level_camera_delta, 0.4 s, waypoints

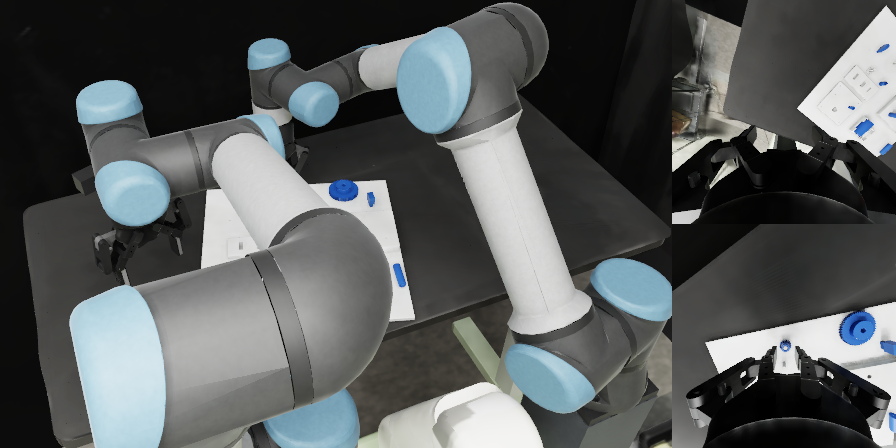R -120 918 1120, 0 100 -1, 99 0 -13, 29. L -280 766 732, 0 100 0, 72 0 69, 85. Camera 974, 0 68 73, 100 0 0

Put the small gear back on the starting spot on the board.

R499518501500500500501 L500500500500500500501
